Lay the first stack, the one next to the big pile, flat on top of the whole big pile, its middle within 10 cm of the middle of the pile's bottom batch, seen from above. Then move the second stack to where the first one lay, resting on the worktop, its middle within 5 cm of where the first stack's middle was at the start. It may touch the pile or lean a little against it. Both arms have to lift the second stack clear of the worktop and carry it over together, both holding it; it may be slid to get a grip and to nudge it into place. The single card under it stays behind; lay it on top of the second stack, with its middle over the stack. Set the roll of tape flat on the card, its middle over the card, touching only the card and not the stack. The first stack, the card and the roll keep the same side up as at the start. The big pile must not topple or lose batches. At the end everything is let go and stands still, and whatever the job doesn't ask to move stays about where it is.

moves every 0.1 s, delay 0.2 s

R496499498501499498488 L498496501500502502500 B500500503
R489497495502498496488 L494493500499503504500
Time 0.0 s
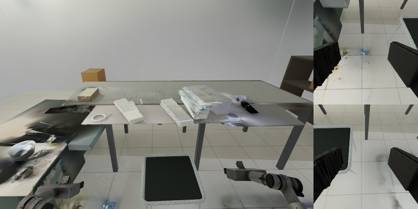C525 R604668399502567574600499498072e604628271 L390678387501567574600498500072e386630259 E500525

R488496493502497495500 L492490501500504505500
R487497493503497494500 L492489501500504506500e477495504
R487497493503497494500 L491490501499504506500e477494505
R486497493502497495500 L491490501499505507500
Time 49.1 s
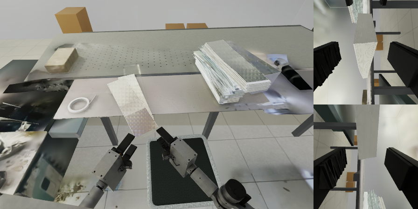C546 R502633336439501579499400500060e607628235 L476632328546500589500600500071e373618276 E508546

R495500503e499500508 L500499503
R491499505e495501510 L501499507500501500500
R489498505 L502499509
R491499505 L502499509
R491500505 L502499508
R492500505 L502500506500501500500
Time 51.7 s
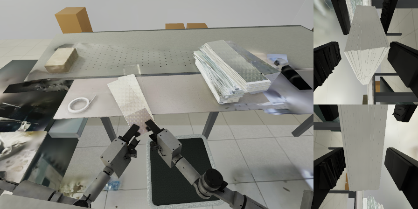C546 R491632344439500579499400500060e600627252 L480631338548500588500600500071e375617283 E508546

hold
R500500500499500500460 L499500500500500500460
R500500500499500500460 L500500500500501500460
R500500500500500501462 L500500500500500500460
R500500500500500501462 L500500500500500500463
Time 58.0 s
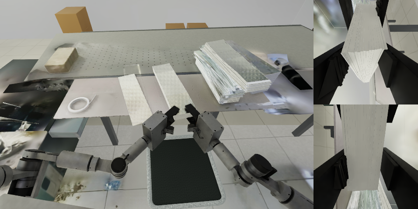C546 R534620358460502592499400502040e626624252 L521620355567501574499600499037e400616303 E508546

R514499504500503500490 L514499505500503500490
R513500504 L513499506
R513500504501502500490 L513500505500502500490
R510500503 L510500503
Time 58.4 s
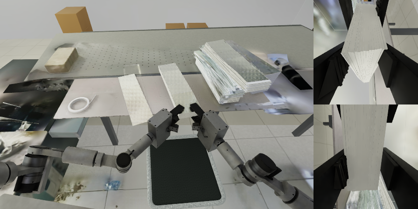C546 R540620360463502593499400502040e627623251 L527620357569501572499600499037e403615305 E508546

R509501503500502500490 L510500504500502500490
R512502504 L512502504
R513502504500502500490 L513503505500502499490
R513502504 L513503505
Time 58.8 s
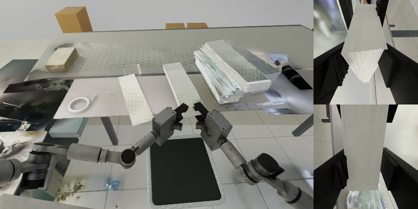C546 R544621361465502594500400502040e629623249 L532620359571501570499600500037e407613307 E508546

R513502504500502500490 L512502505500501500490
R508501503 L508501503
R507503502 L508503503500501500490
R510505503 L510506503
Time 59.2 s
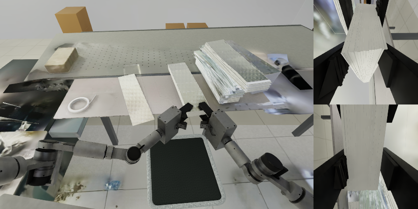C546 R549622363468502595500400502040e631622248 L536622361573501568499600500037e411612309 E508546

R511506504500501500490e499501492 L511506504500501500490
R510506503e497502492 L510505504
R508504502500502500490 L507504503500501500490
R506504502 L506505502
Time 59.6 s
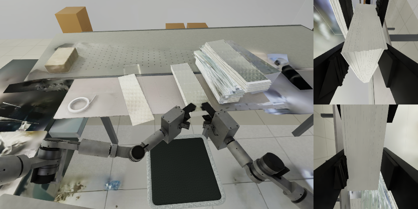C546 R553625364469502595499400502040e631622246 L541624362574501567499600500037e414611310 E508546

R505505502 L506505502
R505506502 L505505502
R505505501 L505505501500501500490
R505504501 L504505501
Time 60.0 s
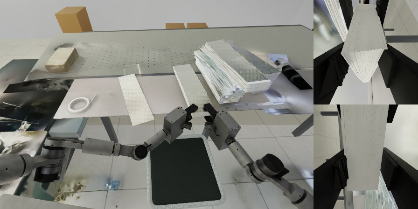C546 R555627365470502595500400502040e631623244 L543626363574501567499600500037e417611310 E508546

R502504501 L502504501
R501504500 L501505500
R501504500 L501505500
R501504500 L501504500
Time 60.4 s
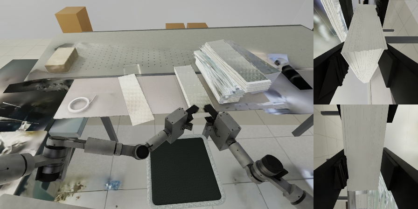C546 R556629365470502595500400502040e631623243 L544629364575501566499600499037e418610310 E508546

R500504500 L500504500
R500503500 L500504500
R501503500 L500504501e502496504
R501503500 L500504501e502496505
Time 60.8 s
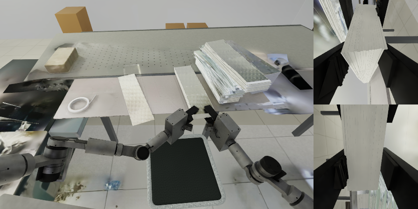C546 R557630365469501595499400501040e630623242 L544630364575500566499600500037e419610310 E508546

R500504500 L500504500
R500504500 L500504500
R500504500 L500504500
R501504500 L500504500
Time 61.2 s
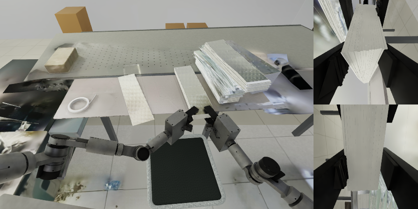C546 R557631366469501595499400500040e629623242 L544630364575500566500600501037e419609311 E508546

R501504500 L500505500
R500504500 L500505501
R500503500 L500503500
hold
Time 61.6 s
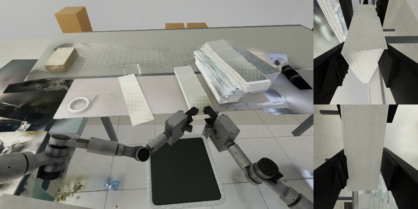C546 R557632366469500595498400500040e628624241 L544631364575499566500600501037e420609311 E508546

hold
hold
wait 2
R501501500500501501518 L500501500500500500514
R501501500500501501518 L500501500500500500510
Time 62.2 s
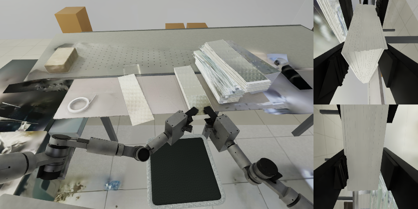C546 R557632366469500595498400499040e627624241 L544632364575499566500600501037e420609311 E508546

R500501500499500501514 L501501499499500500507
hold
hold
hold
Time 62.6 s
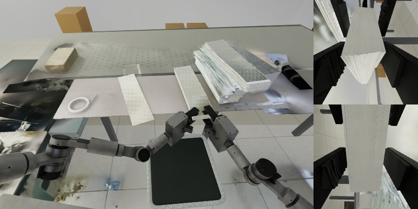C546 R556633366470501595498400500057e627624241 L545632363575500566500600500047e420609311 E508546

hold
R501500498 L498500500
R501500497 L497500499
R502500493 L494500495
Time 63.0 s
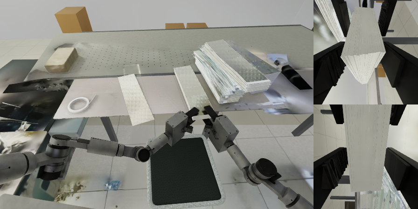C546 R556633366470501595499400500057e627624240 L545632363575500566500600500047e420610311 E508546

R504500489 L491500492
R504500487 L489501491
R503501490 L492501494
R503501491 L492498494
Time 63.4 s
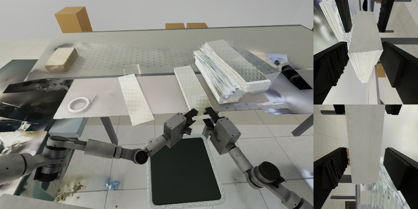C546 R558632362470501595499400500057e628624237 L542632360575500566500600500047e417611310 E508546

R503500490 L491495493
R503500489 L489495493498500500500
R504501489 L489495493
R504501490 L490495493498499499500
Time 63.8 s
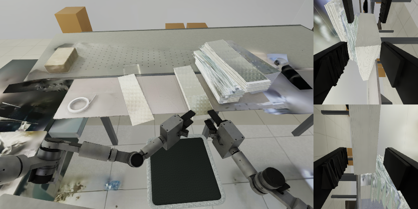C546 R559632358470501595499400500057e630623233 L538630357575501566500600499047e412612309 E508546

R502500494 L494498496
R500500497 L495494498498499500500
R500500498 L494489498497499500500
R500500498 L494488497497499499500
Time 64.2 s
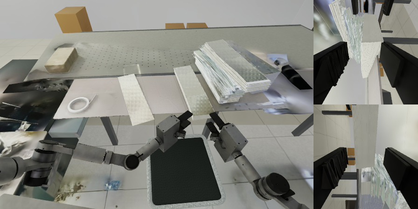C546 R560633355470501595499400500057e631622231 L535628355575502567500600496047e408613308 E508546

R500500498 L494488498497499499500
R500500498 L494488498496499499500
R500500498 L494488498496499500500
R500500498 L494489498497499500500
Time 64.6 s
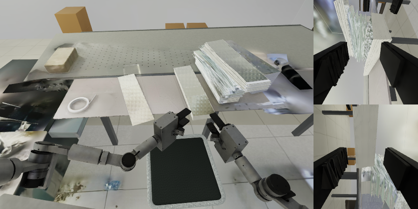C546 R560633354470501595499400500057e631622230 L532623354574505567502600491047e406613307 E508546

R496500498 L493491501497498499500
R493500498 L491492503496498499500
R491500498500499500500 L490491504495499499500
R490501498 L489491504495498499500
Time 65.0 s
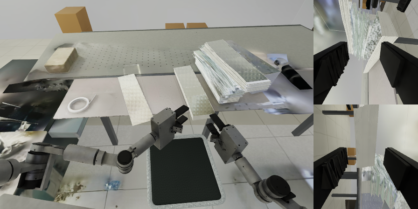C546 R559633353470501595499400501057e630623229 L529619354572508569503599486047e403614307 E508546

R491500498500499501500 L490491504496498500500
R491500498 L491491504495499500500
R495500499 L494495503497499499500
R492500499500499500500 L493499504498499499500
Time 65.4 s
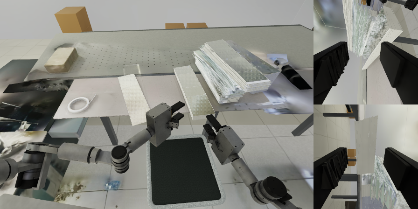C546 R555633352469501595499400500057e628623230 L525614356571512570504598479047e400613307 E508546

R488501498 L490500506497499500500
R486501497500498500500 L488499508496498500500
R486500497 L488499508496498499500
R486500498 L488499508497499499500
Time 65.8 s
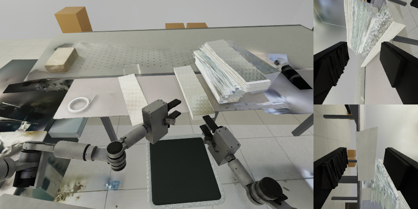C546 R551633351467501594499400500057e626624230 L521614358569515570505597475047e398613308 E508546

R486501498500499501500 L488500508497499500500
R486501497 L488500508496499500500
R489500497500499500500 L490500506497499499500
R488500498500498500500 L490500507497498499500
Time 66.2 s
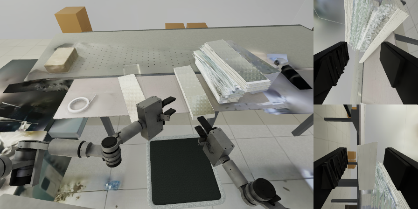C546 R545634350466500594499400500057e623625231 L516614362568518571506595469047e394612309 E508546

R487501498 L489501508497498500500
R486500498 L489500508497499500500
R485500498500498500500 L488500508497499499500
R486500498 L488501508497499499500
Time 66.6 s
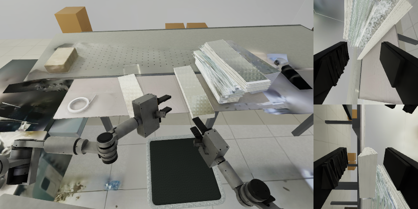C546 R538634349464500593499400500057e619626232 L511614365567521571508593465047e390610309 E508546

R487501499 L488501509496499500500
R486501498500499501500 L488500509496498500500
R486500498 L488500508497498500500e492499498
R486501498500498500500 L488501507497499500500
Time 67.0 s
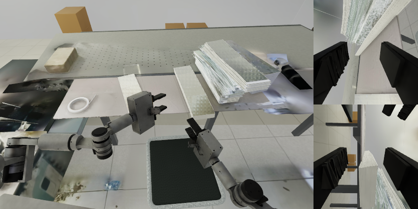C546 R533634349462500592499400500057e616627233 L506615368565525571509591460047e386609310 E508546

R486501499 L488501508496499499500
R486500500 L488500509496499499500
R485500500500499500500 L488500508497498500500
R486500500 L488500508497498500500
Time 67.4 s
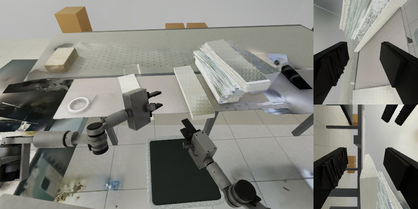C546 R528635348461500592499400500057e613627234 L502615371565528571510589456047e383608310 E508546

R486500499500499501500 L488501508496499499500
R486500499500498501500 L488501508497499499500
R486501500 L488501508497499500500
R486501500 L488500507496498500500
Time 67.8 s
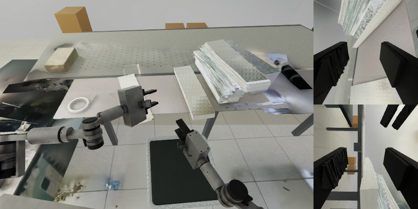C546 R522635348459500591499400500057e609628236 L497615375564531571512587452047e379606311 E508546

R485500500500499500500 L488500507496498500500e493498499
R486500500e497500512 L489500506497499499500
R486500500500499500500e498500513 L488500506496498499500
R485500500500498500500 L488500506496498500500
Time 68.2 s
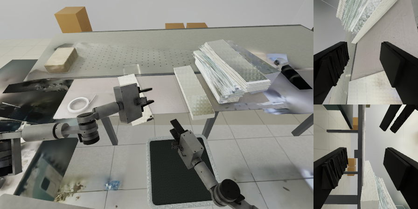C546 R516635348458500591499400500057e606628238 L492615378562534570514584447047e376604312 E508546

R486500500 L488500506497499500500
R486500501500499501500 L488500506496499499500
R486500500 L488500506496498499500
R486500500500498500500e496499512 L488500506497498500500
